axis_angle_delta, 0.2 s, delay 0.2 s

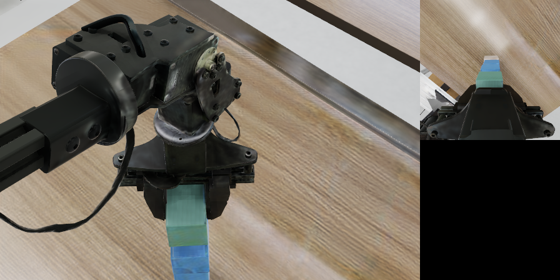R 242 28 152, 1 0 -100, 71 -70 0, 30. Camera 42 -189 596, 45 43 -78, 69 -72 0

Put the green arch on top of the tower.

position: -0.1 0.0 -0.1; rotation: -0.06 0.46 0.89 0.2; gripper: 1.7
